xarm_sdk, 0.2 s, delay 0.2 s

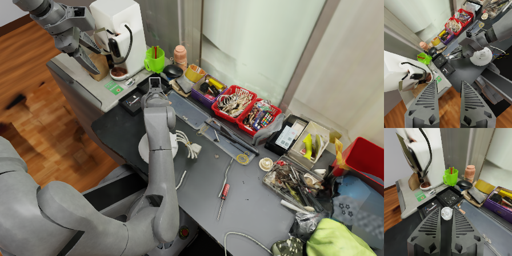R 515 150 109, 42 65 -64, 78 -62 -11, 35. L 370 236 340, 34 -2 -94, -64 -74 -22, 74. Camera 93 -467 955, 41 38 -83, 69 -72 1
right.set_servo_cartesian([515.3, 149.9, 108.7, -170.3, -49.7, 44.3])
right.set_gripper_position(250)
left.set_servo_cartesian([369.9, 235.6, 340.1, -167.0, -15.5, -44.4])
left.set_gripper_position(527)

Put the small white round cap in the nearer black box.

right.set_servo_cartesian([504.1, 197.0, 101.5, -175.2, -48.3, 49.1])
right.set_gripper_position(214)
left.set_servo_cartesian([369.7, 235.5, 340.0, -167.1, -15.5, -44.4])
left.set_gripper_position(536)
